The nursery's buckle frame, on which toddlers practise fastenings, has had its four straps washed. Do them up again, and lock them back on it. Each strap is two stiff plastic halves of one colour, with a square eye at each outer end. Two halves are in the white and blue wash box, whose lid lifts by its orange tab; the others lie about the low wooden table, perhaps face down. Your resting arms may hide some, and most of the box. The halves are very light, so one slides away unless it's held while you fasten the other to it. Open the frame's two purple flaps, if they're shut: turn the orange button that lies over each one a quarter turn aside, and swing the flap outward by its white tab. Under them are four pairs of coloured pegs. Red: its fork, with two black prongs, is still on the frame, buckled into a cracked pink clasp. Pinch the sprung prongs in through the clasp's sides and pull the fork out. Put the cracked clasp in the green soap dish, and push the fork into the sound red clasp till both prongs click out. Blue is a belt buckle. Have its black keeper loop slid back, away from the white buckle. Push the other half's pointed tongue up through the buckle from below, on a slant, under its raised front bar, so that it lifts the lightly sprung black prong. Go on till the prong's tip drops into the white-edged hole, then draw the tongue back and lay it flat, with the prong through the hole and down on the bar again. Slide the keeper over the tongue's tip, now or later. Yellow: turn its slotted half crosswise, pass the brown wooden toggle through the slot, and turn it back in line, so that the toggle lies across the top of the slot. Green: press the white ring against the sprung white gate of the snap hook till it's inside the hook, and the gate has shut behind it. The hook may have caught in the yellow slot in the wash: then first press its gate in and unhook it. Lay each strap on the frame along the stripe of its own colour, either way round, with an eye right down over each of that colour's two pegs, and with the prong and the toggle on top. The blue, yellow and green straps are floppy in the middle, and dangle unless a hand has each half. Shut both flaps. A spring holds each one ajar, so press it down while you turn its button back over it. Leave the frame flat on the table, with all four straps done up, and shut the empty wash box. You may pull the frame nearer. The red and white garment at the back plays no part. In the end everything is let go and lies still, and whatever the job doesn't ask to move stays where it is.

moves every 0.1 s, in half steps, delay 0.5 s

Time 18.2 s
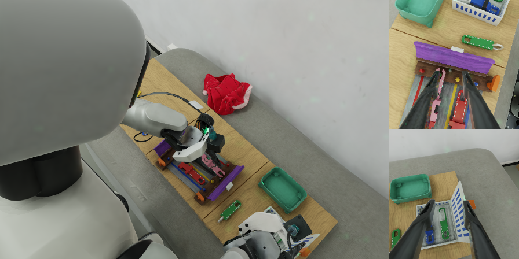C557 R552635285578550538543500410033e493635239 L517657327562571466453500412027e448620351

L477530531508518500500e498480518
L470534543508520500500e497474520
L459532556506520503500e494470523
L452526566506518506500e493468524
L449518571503512506500e491468522
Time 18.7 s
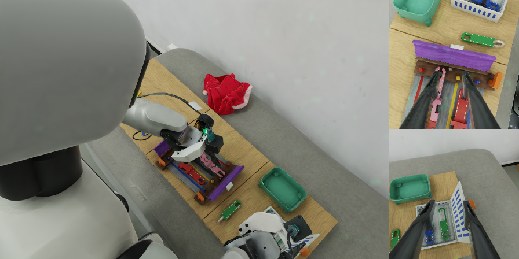C557 R552635285578550538543500410033e493635239 L515659329561570464448502415027e448618353

L451510570500508508500e491470520
L457502564500504508500e493474515
L467496552500502506500e493480513
L480496534e496488507
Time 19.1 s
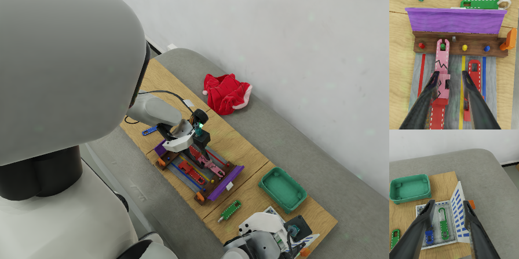C557 R552635285578550538543500410033e493635239 L508665337555572458436504423027e447613356

L493498513e497494503
hold
hold
hold
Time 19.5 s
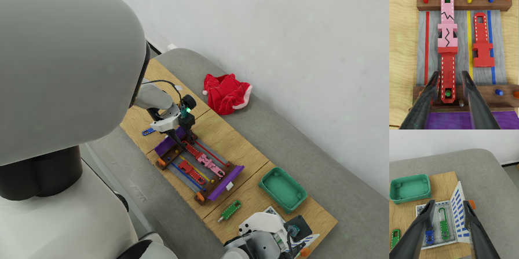C557 R552635285578550538543500410033e493635239 L498667350549575455432500427027e445608360

hold
hold
hold
L504508499
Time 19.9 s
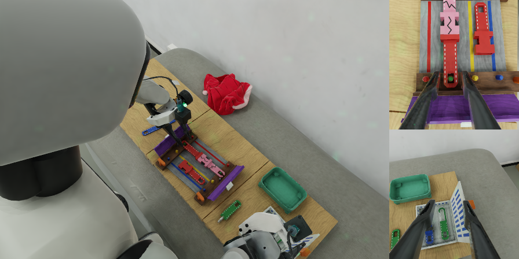C557 R552635285578550538543500410033e493635239 L496666353548575454431500427027e445607361

L507518496
L507522490
L506522489
L503522492
L500524494
L500516497
L500506497499500501473
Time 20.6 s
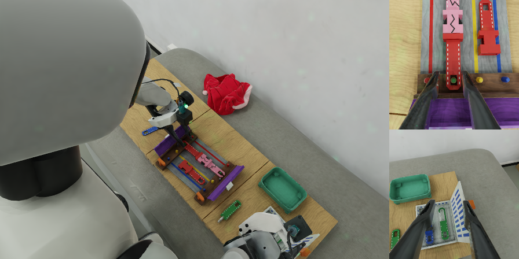C557 R552635285578550538543500410033e493635239 L498669353549575455432501427027e446609359

L500500497499500499473e507494502
L500500497499500499483e507492502
L500500497501500501483
L500500497500500500483
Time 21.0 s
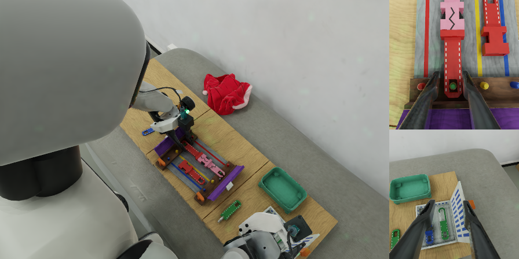C557 R552635285578550538543500410033e493635239 L498673352548575455432500427027e448612357

L499478501
L499456501
L503450503
L501452501
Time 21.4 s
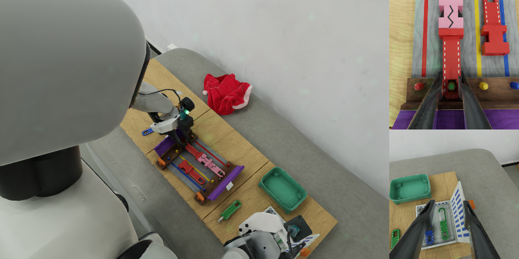C557 R552635285578550538543500410033e493635239 L498673352549575455432500427018e449611357

L501472501
L501492501
hold
hold
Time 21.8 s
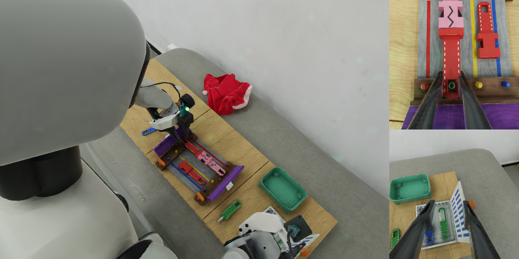C557 R552635285578550538543500410033e493635239 L498666352548575455432500427018e447606360

R498502507499496501500e503500503
R495506524501488504500e507502507
R488512551503478506500e515506516
R480514575504468507500e522506526
